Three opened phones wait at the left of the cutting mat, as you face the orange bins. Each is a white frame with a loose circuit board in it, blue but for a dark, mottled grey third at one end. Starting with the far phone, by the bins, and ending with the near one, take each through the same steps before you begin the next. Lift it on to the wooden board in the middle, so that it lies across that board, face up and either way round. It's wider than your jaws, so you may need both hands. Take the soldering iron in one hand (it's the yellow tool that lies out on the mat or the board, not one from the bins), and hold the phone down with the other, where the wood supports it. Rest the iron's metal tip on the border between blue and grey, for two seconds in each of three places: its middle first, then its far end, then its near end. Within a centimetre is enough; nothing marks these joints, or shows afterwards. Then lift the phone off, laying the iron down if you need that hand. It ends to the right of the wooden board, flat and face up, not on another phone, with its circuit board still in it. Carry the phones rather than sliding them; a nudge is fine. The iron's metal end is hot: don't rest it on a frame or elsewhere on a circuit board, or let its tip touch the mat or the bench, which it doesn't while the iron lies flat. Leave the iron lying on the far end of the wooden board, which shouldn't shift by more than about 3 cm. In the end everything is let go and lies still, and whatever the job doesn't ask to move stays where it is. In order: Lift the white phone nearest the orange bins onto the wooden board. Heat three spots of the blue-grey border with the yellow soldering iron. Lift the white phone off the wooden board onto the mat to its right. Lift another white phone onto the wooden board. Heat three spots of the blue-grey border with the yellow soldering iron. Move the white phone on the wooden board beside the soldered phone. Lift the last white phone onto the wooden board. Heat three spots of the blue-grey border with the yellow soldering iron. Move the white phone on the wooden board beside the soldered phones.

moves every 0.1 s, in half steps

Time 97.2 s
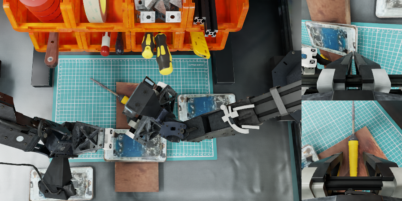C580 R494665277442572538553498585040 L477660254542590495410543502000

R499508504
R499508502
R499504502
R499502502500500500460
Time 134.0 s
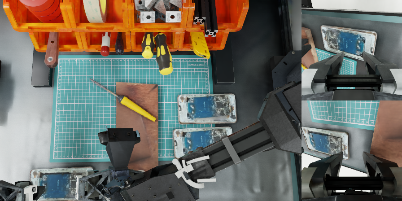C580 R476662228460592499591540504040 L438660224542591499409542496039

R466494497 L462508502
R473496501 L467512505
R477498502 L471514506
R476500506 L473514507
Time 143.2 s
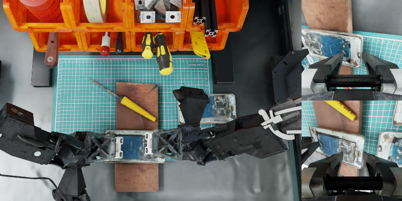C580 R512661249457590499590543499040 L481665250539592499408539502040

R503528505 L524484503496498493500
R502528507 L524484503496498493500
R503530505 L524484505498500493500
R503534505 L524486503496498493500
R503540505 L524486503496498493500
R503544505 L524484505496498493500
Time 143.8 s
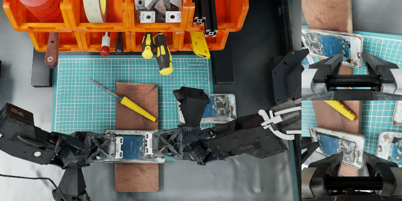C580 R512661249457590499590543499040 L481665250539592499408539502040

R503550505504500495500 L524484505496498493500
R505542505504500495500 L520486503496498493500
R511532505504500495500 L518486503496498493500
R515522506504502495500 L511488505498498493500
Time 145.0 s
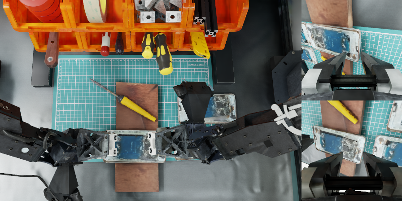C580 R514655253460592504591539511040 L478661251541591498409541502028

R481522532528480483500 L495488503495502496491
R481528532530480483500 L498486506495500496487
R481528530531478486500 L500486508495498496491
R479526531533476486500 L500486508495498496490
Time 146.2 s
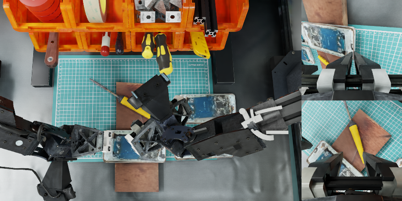C580 R501654268455583532574514566040 L476661252541591495409541501000

R481536530532472498500 L507490504
R491538525524482496500 L507490504
R496538522519484497500 L505492504
R497538520518484497500 L502496501
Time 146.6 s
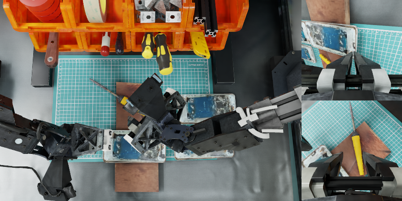C580 R497654271448578535564508577040 L476660253542591495409542501000

R497540520518486497500
R497540518518488497500
R499540518516488496500
R497538518515488498500 L500502500
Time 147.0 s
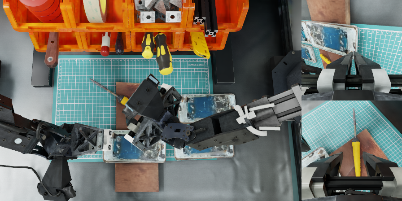C580 R495654273442573537556503582040 L476660253542590495409542501000

R500538516513490497500
R504538514510496494500
R508538508506500493500
R509538507504502493500
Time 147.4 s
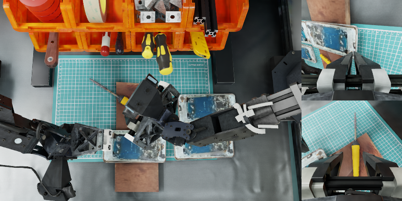C580 R494654275440571537553502585040 L476660253542590495410543501000

R509536507502502492500
R510538507504502493500
R509528507502502494500
R505516504
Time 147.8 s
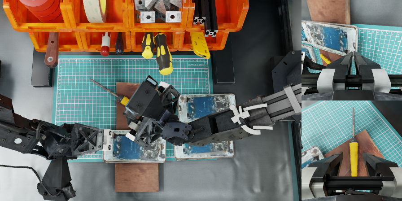C580 R495658275442572538554499584040 L476660253543590495410543501000

R502508501
R502504501
hold
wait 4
R496510501
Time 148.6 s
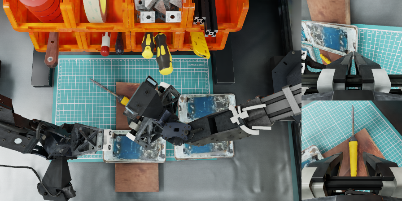C580 R495659275442572538554499584040 L476660253543590495410543501000

R494520507
R492522506500498500500
R495518505
R495516503
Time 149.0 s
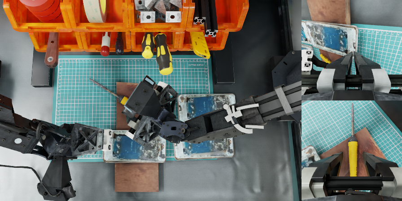C580 R494662276442573538554499584040 L476660253543590495410543501000

R497518503
R497518503
R498512501
R498510501
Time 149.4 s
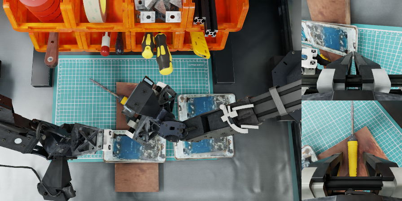C580 R494665277442573537553499585040 L476660253543590495410543501000

R498510499
R500506500
hold
R500500500502498501460
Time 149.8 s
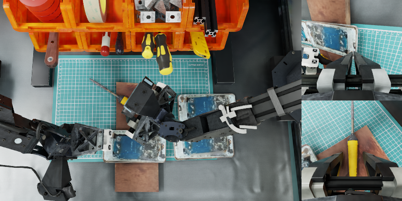C580 R494666277442573538553499585032 L476660253543590495410543501000

R500502500502498501460
R501502498500498500475
R500500500500500500481
R500500500500500500481
R501502498500500500481
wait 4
R504480495
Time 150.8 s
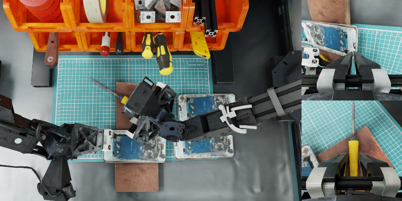C580 R494666277442572538553498585020 L476660253543590495410543501000

R510458488499498498490
R524446467494498492490 L506500502
R536440446490496491490 L507500504
R538446438488496492490 L509500505
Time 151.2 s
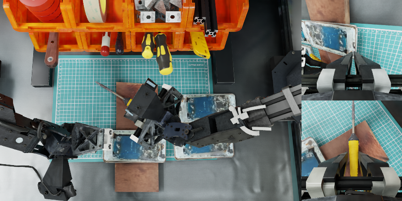C580 R499661273447577535552497585020 L476660253542591495409542501000

R541450435488496490490 L513498506
R547454436487496488490 L515496504
R547454436487494488490 L518494503
R545452434487494488490 L518494503
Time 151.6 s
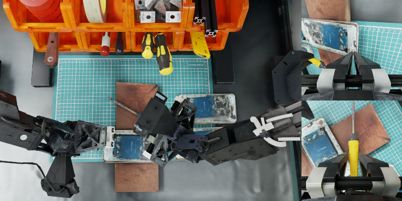C580 R508656263455584530550496586020 L478661255541591495409542501000

R546452432487494486490 L520492503
R542454433487494488490 L518492503499502498500
R542452431485494487490 L521494506
R543452427485494486490 L525496507
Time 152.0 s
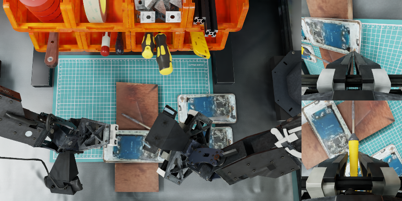C580 R517652253465590524548496588020 L479661256541591495409541502000

R535454433485494487490 L523496506
R530458436487492488490 L525498507
R525458441487492488490 L528498506
R523462446487494488490 L527498508
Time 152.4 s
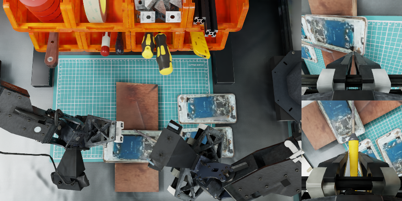C580 R523649244474595518545496589020 L482662258541591495409541502000

R517464455490496493490 L525496507499502498500
R513470460491496495490 L522500504
R508472463490494497490 L520500503
R506474464490494497490 L518502501
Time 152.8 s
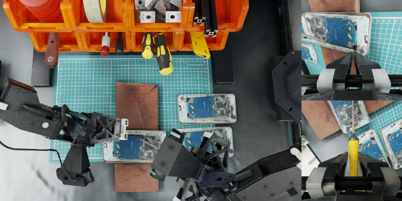C580 R526647239480597514544496590019 L484663259541591495409541503000

R504476470492494498490 L518498501
R503478474494496498490 L516498500
R500484477496496501490 L515500500
R499488483495496503490 L511506497
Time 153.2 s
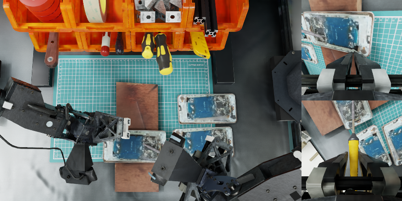C580 R528645237482598512544497590019 L486664259541591494409542503000

R496492484497496503490 L511506497
R496490486497496503490 L509506498
R495490488497496503490 L502508499
R497492489 L502506501
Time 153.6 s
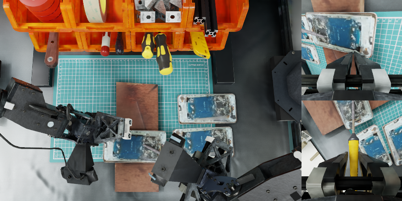C580 R528645237482598512544497590019 L487664259543590494410543503000

R497490489 L502506499
R497492489 L502506501
R496492491 L500506500
R497494495 L500504500
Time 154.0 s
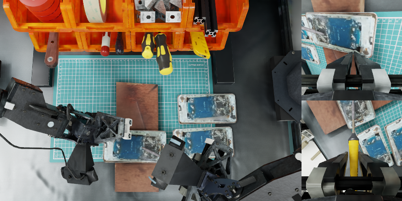C580 R527645236481598511542498591019 L487664259543590494410543503000

R498496499 L500506500
L500506500
L500506500
R500500500 L500506500
R501506498 L500506500
R501508498 L500506500
R502512499 L500506500
